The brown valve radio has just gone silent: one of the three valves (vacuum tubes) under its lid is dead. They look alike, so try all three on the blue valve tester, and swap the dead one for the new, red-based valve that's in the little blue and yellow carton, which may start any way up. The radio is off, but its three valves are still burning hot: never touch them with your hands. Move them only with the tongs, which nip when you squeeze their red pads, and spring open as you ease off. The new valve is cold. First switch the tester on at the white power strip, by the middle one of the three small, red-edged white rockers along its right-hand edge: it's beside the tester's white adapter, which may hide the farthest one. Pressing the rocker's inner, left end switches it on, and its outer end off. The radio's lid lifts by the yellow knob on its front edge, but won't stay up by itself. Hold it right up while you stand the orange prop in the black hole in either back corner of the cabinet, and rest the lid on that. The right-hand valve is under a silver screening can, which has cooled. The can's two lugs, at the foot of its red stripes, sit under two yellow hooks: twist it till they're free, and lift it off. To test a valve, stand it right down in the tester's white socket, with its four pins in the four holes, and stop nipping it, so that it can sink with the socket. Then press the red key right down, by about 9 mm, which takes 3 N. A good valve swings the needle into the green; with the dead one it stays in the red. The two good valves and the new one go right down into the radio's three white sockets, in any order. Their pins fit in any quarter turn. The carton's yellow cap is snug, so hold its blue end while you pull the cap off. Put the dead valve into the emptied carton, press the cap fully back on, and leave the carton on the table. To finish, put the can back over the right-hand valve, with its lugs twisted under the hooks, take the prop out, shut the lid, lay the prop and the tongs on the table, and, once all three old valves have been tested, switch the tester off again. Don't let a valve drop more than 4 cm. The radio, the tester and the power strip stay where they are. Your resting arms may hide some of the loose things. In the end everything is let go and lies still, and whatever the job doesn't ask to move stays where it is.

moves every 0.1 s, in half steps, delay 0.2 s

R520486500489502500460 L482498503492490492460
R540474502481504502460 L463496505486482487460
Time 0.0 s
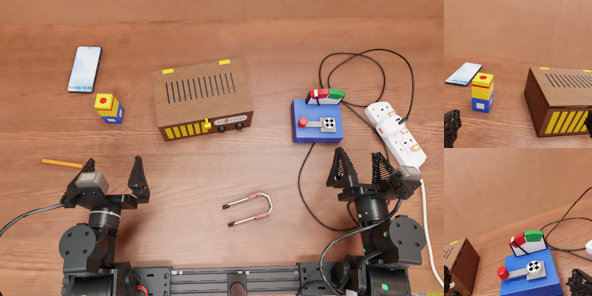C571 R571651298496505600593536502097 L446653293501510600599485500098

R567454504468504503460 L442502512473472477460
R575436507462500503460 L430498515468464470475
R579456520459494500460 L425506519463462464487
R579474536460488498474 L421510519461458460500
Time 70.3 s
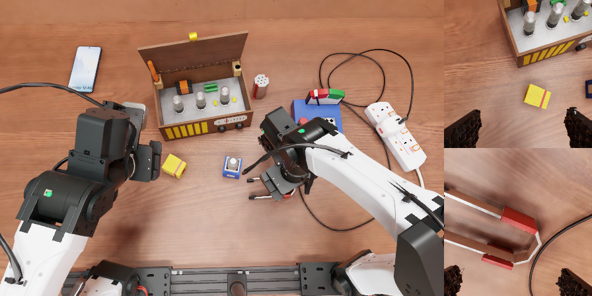C571 R540686287504600494591499541080 L462646297508583555599500487065

R482480499498588520500
R483482501497588519500
R483480501495586519500
R483480501495586519500
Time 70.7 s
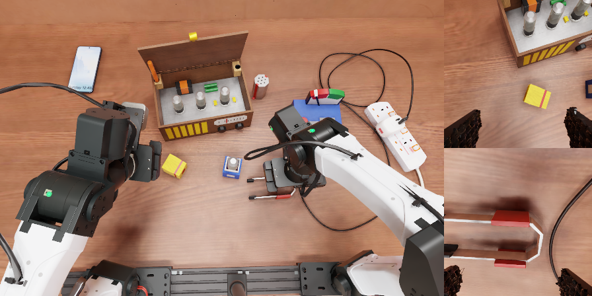C571 R540685286496600494600505500080 L462646297508583555599500487065

R483480501494586520500
R485480500491586519500
R485480500491586519500
R483482501488586518500
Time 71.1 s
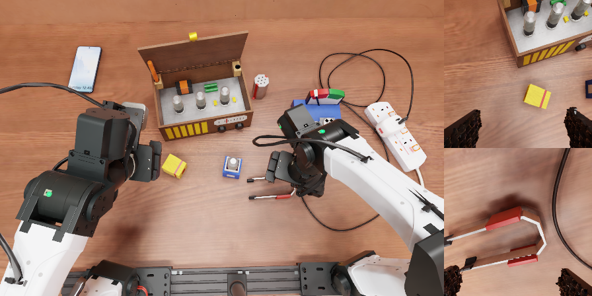C571 R539685287487599494591509460080 L462646297508583555599500487065

R483480501486586519500
R486480502486586519500
R486480502485586520500
R486478502485584520500
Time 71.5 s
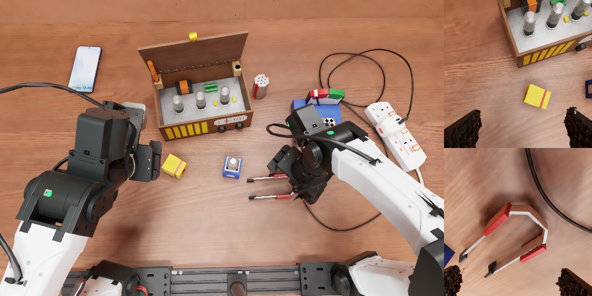C571 R539684287479598494567510426080 L462646297508583555599500487065

R485482500482578519500
R487486499481572517500
R491490500481564512500
R494492502484558509500
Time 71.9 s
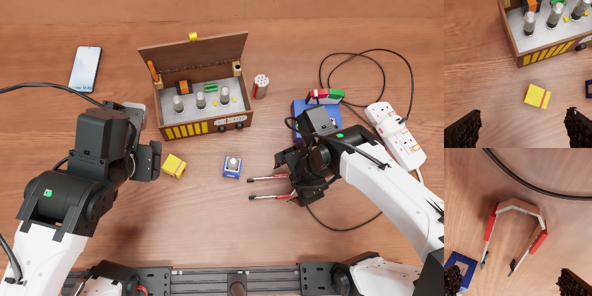C571 R538684287472596495533505406080 L462646297508583555599500487065

R494490502492540508500
R492488501496526506500
R492486501501514506500
R491484504503508507500
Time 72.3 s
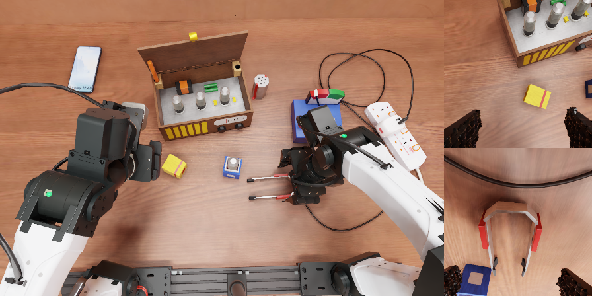C571 R539685287470595495512498401080 L462646297508583555599500487065

R491484504503506507500
R491486504503504507500
R493488503502504506500
R494492502
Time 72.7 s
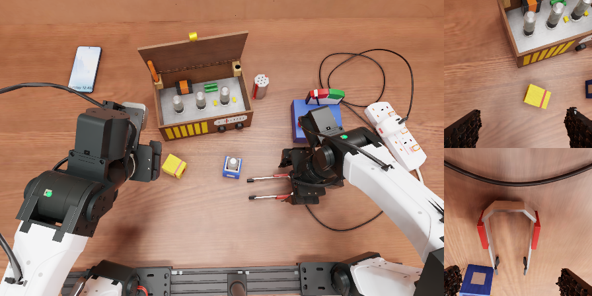C571 R539684287469595496509499400080 L462646297508583555599500487065

R496496502
hold
hold
hold
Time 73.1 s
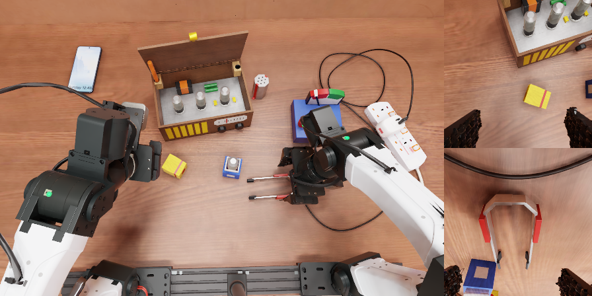C571 R538683287467594497508499400080 L462646297508583555599500487065

hold
R500532500499498498500
R499562498497500499500
R503584488492500497500
R506590480485500496500
R506566484489500496500
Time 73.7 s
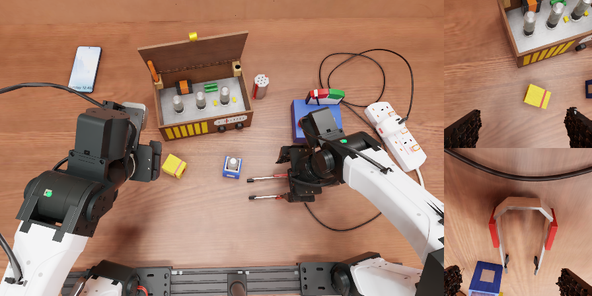C571 R537689289466594501508503400080 L462646297508583555599500487065

R504544489495498498500
R502526490
R504520489495500498500
R503518488492500497500
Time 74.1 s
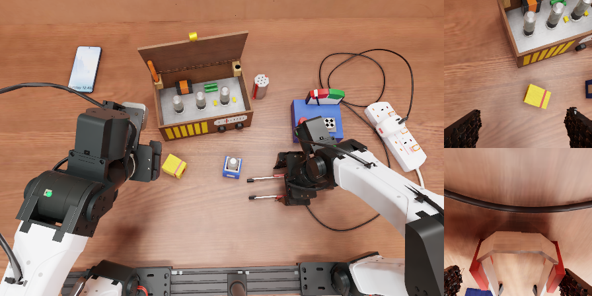C571 R537696289466594500508503400080 L462646297508583555599500487065

R504516489492500497500
R504516489492500497500
R504514489492498497500
R503510492
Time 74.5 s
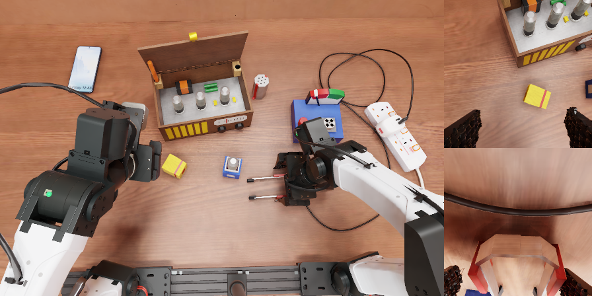C571 R537697288466594499508502400080 L462646297508583555599500487065

R502506495
hold
hold
hold
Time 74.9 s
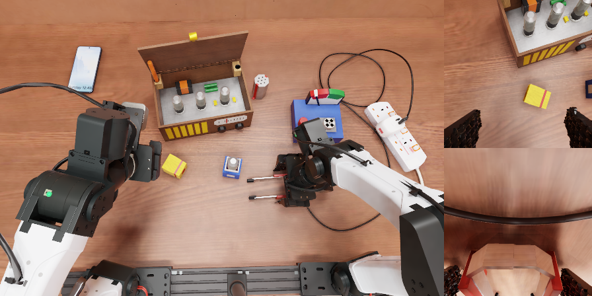C571 R538698288467594497508500400080 L462646297508583555599500487065

hold
R500500500502500499460
R500500500502500499460
R500500500502500499476
R500500500500500500493
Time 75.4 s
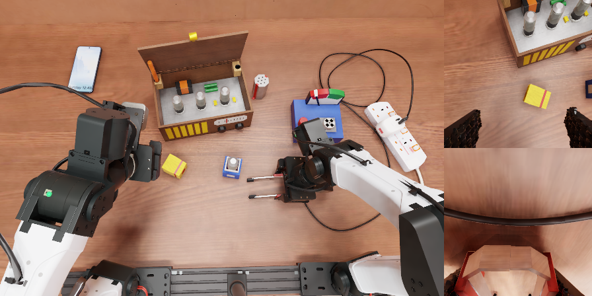C571 R538698288467594497508500400042 L462646297508583555599500487065

R502500499500500500495
R500500500502500499495
R500500500502500499495
R501500497500500500505
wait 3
R497486512505500502500 L522514515505510496460
R492474527510500502500 L541530530509522492460
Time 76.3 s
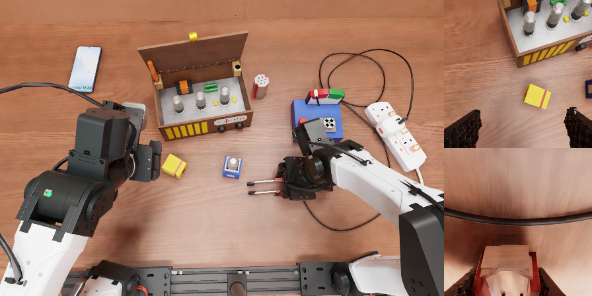C571 R538698288467594497508500400040 L462646297508583555599500487065

R490446528512500503500 L566554546513538490460
R490416533515500504500 L583570551518552490474
R482400543530488498500 L594576551519560489488
R474400551542474491500 L598578545518564492500
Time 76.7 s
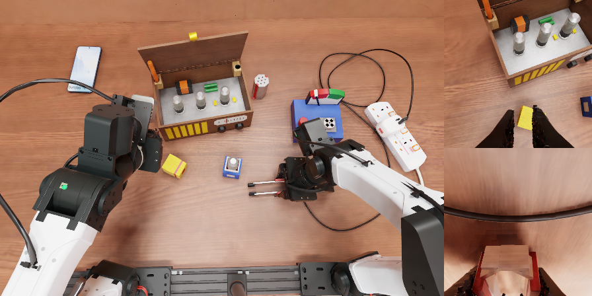C571 R538694287467594496508499400040 L469651307519574565597497475000

R472402551551462482500 L583560531515556495500
R473398553557456480500 L565542520514546498500
R476394556562454477500 L543520503511530500500
R479390557564452477500 L529512492504520500500
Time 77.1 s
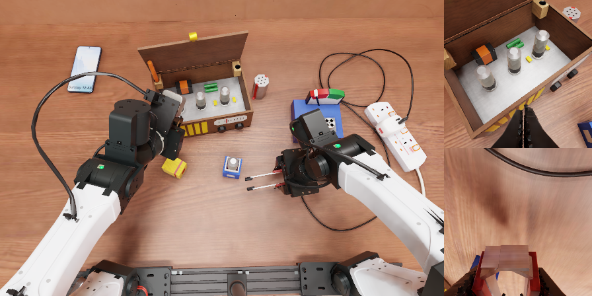C571 R534681291472596510524517404040 L479660317538564567588499452000

R477390558566452476500 L520508487498514501500
R475386559568450475500 L517506488498510501500
R475390559568450475500 L516506491499508498500
R473390564569450474500 L514506492497508499500
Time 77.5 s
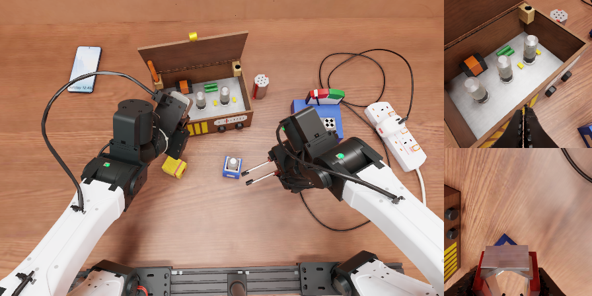C571 R531668297478593531549538422040 L481661318541563566585500447000

R471396565567452473500 L509506492497506499500
R470398566567452473500 L507504495
R470430561561450469500 L505504496
R474460555554448464500 L501504497
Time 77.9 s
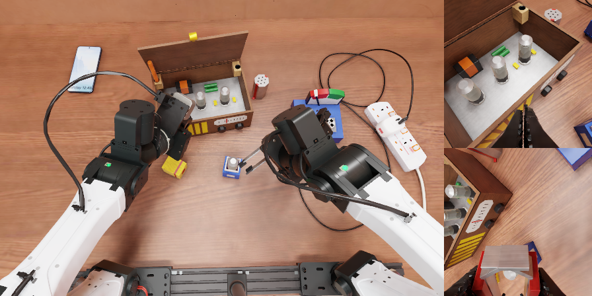C571 R526657305477582552571551451040 L483661317543563565583499445000

R473470558552448464500
R476480560549450463500
R468484566552448464500
R465490570551448463500
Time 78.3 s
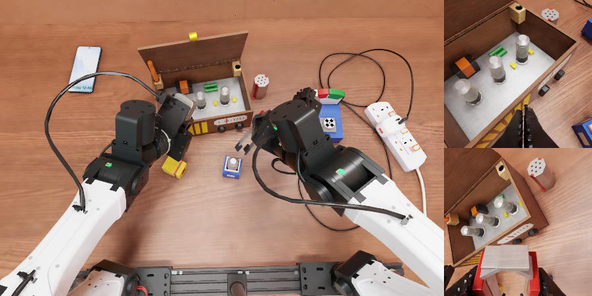C571 R520650315470566569585552487040 L483661317544563564583499444000

R461500571551448461500
R457504571549446461500
R448486577554446464500
R440466583560446467500
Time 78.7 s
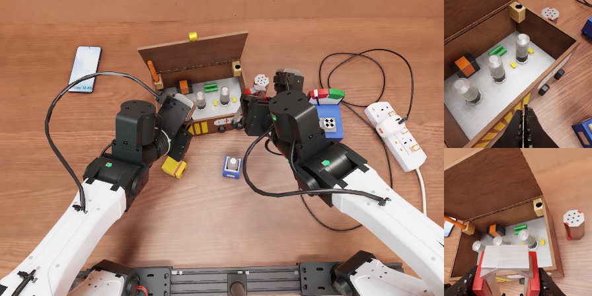C571 R514647328461548579590538522040 L483661317544563564583499444000

R439472576558446468500
R442476573556446467500
R454494555543454473518
R463508540532462478518
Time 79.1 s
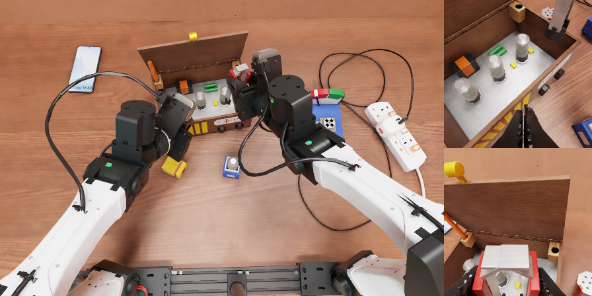C571 R506647341448533579585514551040 L483661316544563564583499444000

R472520532520474487509
R478522534513484494500
R484506529508490499500
R488488523507494501500
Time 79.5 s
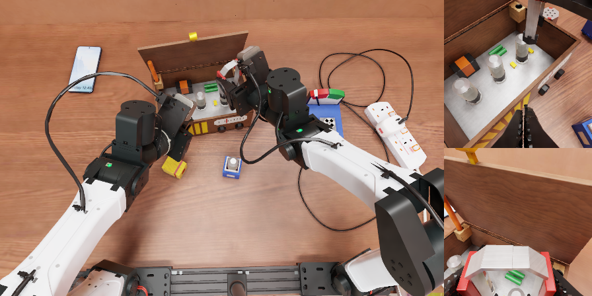C571 R503654345440531574578500563058 L483661316544563564583499444000

R489468520511496504500
R492464521511496506500
R491466519509496505500
R491470519509498505500
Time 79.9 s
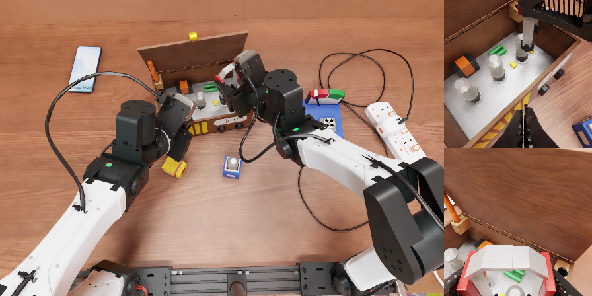C571 R502657345439532573577499564058 L483661316544563564583499444000

R494478516506498504500
R497490508
R500498504
hold
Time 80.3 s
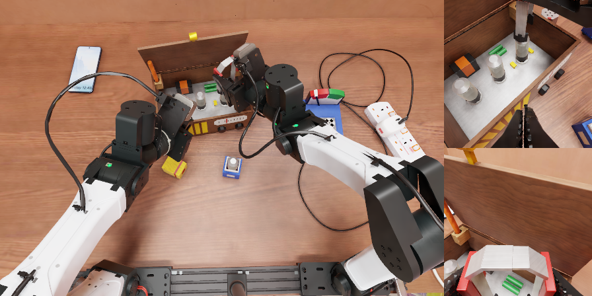C571 R501653348438529573576499565058 L483661316544563564583499444000

hold
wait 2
R499510503
R498520505499500498500
R498536505496500495500
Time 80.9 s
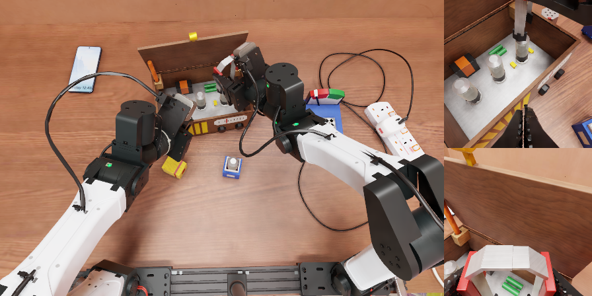C571 R501653348438528573576499565058 L483661316544563564583499444000

R500544504493500494500
R499542503494500496500
R500538504494500496500
R499524503
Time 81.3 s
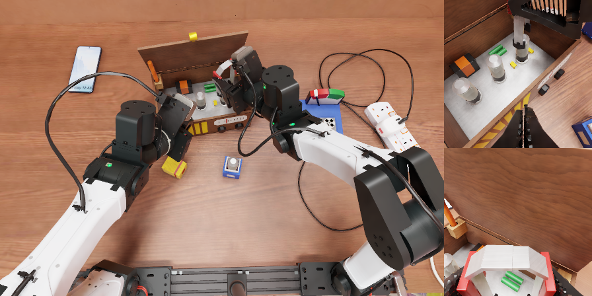C571 R501660349438532572576499565058 L483661316544563564583499444000

R500512500
hold
hold
R500500500500500500478
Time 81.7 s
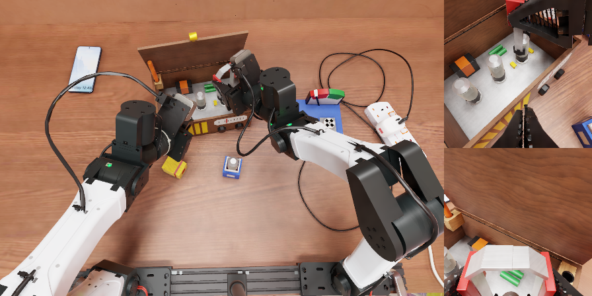C571 R501663349439534571576500565058 L483661316544563564583499444000

R500498500500502500478
R500500500500502500489
R503500501500502500494
R503500501500502500494
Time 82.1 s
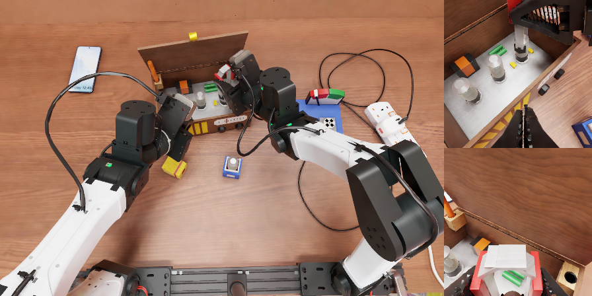C571 R500663349438534570575500566042 L483661316544563564583499444000

R503498501500502500494
R503500501500502500504
hold
hold
hold
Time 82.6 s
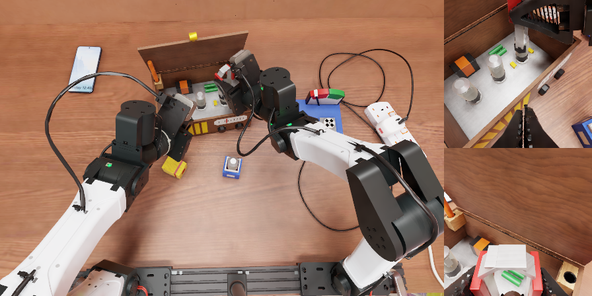C571 R500663349438534571575500566042 L483661316544563564583499444000

R502486499503502501500
R502472499505502502500
R503452497509502505500
R504430494513502505500
R503414492517500508500
R505400491519500509500
R499392478513500505500
R491392465507500501500
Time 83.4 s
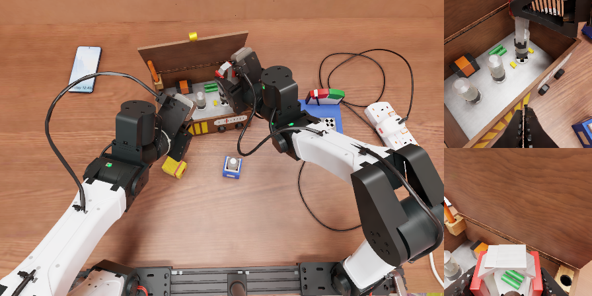C571 R501657349438530572576499565042 L483661316544563564583499444000

R512370458503500501500
R531344456503498503500
R573376451503500503500 L532484512506508498500
R607422451504504505500 L562468523511516495500
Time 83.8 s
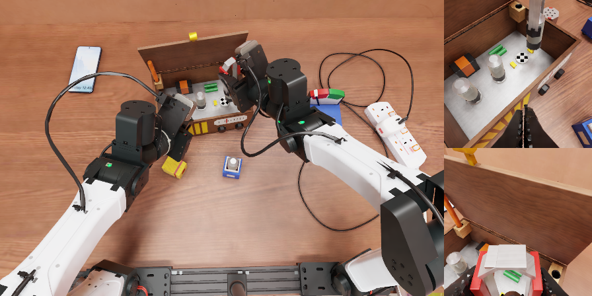C571 R505647343441539571577500563042 L483661316544563564583499444000

R630466453501506502500 L607472526513528494500
R630504444496504500500 L636472526515536494500
R622510445496500502500 L652486519510542493500
R619504442499498503500 L657494515508546494500
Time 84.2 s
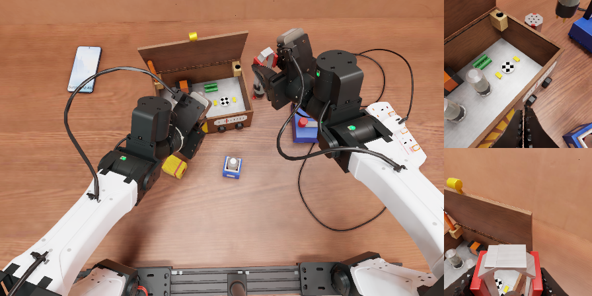C571 R527636339449537577583500555042 L496662319552561560576500434000

R614506442500496504500 L661492515509548492500
R610512442502496504500 L665488514511550491500
R600526444502492504500 L659490510509548492500
R589538444504490505500 L653490506509548492500
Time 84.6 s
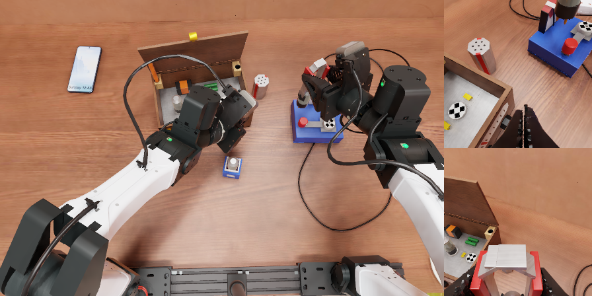C571 R553637334456537582588502547042 L521666321565560546558499419000

R558552453502486506500 L620502496504540494500
R529562461500484504500 L589518483501534497500
R499540478505482502500 L552510484499524498500
R491528493507484501500 L532494493503516497500
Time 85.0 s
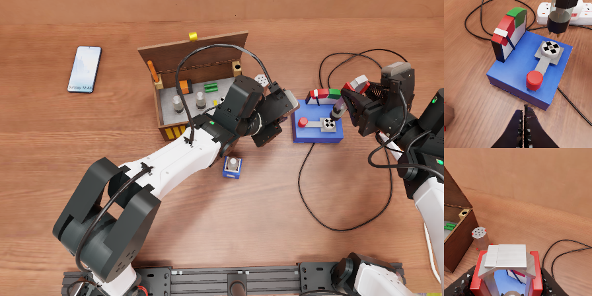C571 R570644329459537584590502543042 L540671321573560532541499409000

R484518494505486502500 L522478501506510493500
R484518487500488504500 L520474502506508493500
R484520483498490505500 L519474503506506493500
R485520485496490506500 L519474503506506493500
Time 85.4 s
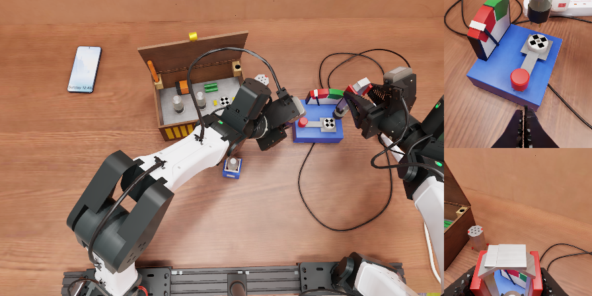C571 R570645330457533584589498546042 L542673320574561528537498407000

R485520485496492506500 L516480502504506494500
R486518487495492504500 L511488500
R488514488497494503500 L506496499
R492506492
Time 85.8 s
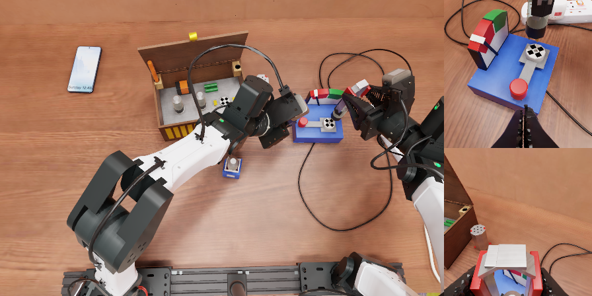C571 R569647329455534583588500547042 L544670320576559528535499406000

R496504495
R499500498
hold
hold
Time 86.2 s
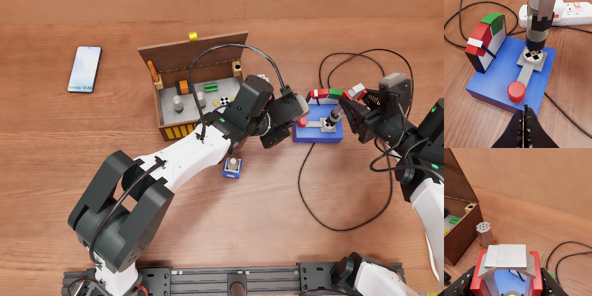C571 R568647328453534582587501549042 L544670320577558527534499406000

hold
R501506502
R502510504498500501500
R502512506
R502510506
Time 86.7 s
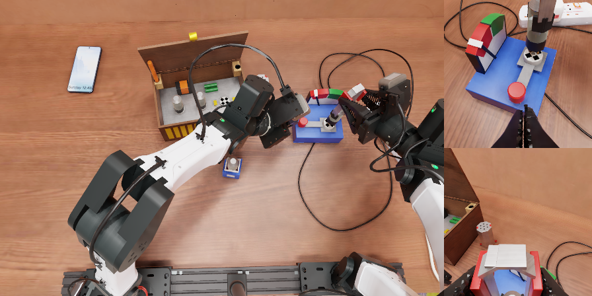C571 R568648328453534582587501549042 L544670320577558527534499406000

R502504504
hold
hold
hold
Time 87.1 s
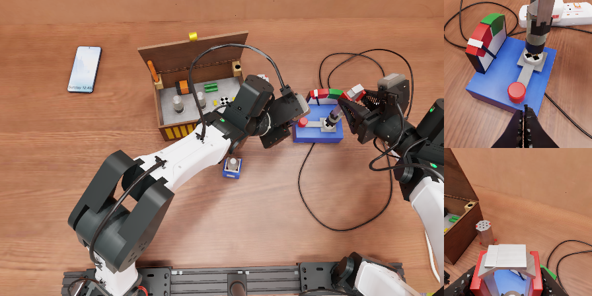C571 R568649328453534581587502549042 L544670320577558527534499406000

hold
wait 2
R499506503496500502500
R500512504
R500510504494500502500
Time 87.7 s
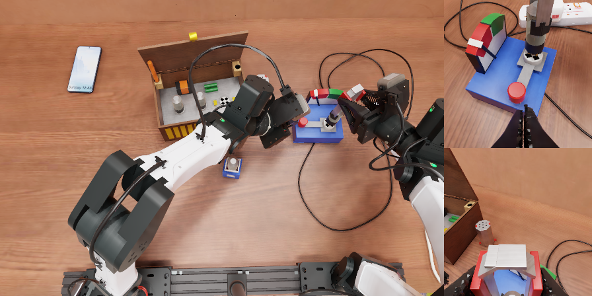C571 R569649328453534581587502549042 L544670320577558527534499406000

R499510503
R499510503496500502500
R501512502
R501508502
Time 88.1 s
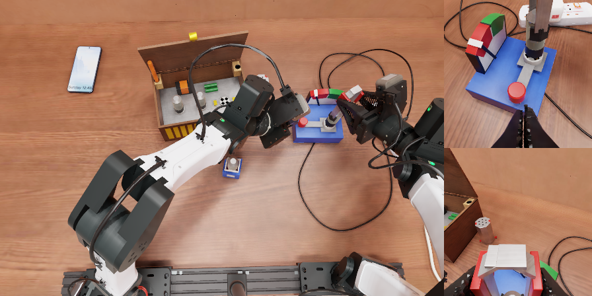C571 R569652329453536580587504549042 L544670320577558527534499406000

R501504502
R500504500
R500504500
R500504500
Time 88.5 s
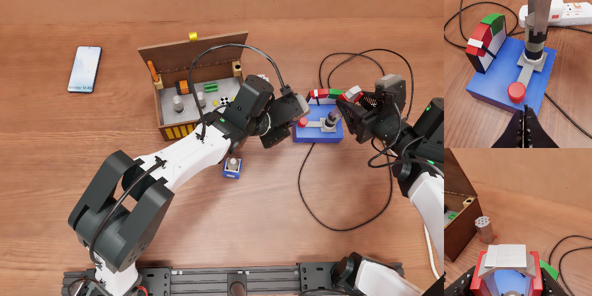C571 R569652329452536580587504550042 L544670320577558527534499406000

R500504500
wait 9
R500500500498500501515 L517506514501498502500
R500496500500500500515 L535512526
R500494500500500500509 L547518528
R500490500 L544522520
R500490500 L522536506495498504500
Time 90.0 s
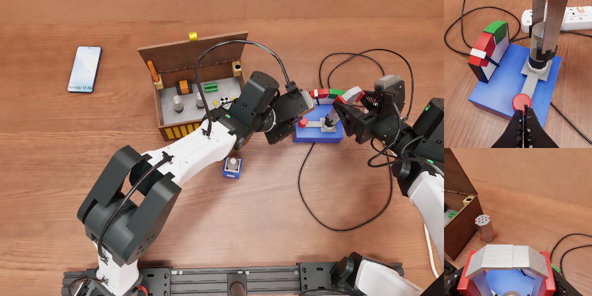C571 R569653329452537580587505549058 L549671324577557528534501406000

R500488500 L499552494492498506500
R500488500 L494548496495498504500
R500488500 L495540498
R501486502 L495542498497498503500
